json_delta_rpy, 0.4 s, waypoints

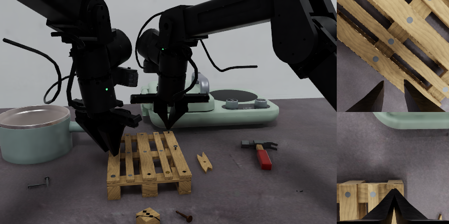R 474 -36 58, 35 2 -94, 0 -100 -2, 0. L 342 92 66, 12 -13 -98, -74 -67 0, 23. Camera -227 59 315, 94 -13 -30, -13 -99 0

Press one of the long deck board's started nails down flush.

{"right": {"position": {"x": -8.1, "y": -2.3, "z": -23.8}, "rotation": {"roll": -0.8, "pitch": 0.3, "yaw": -0.7}}, "left": {"position": {"x": 2.0, "y": 17.0, "z": 1.5}, "rotation": {"roll": -3.6, "pitch": 2.6, "yaw": 19.2}, "grip": 0.25}}
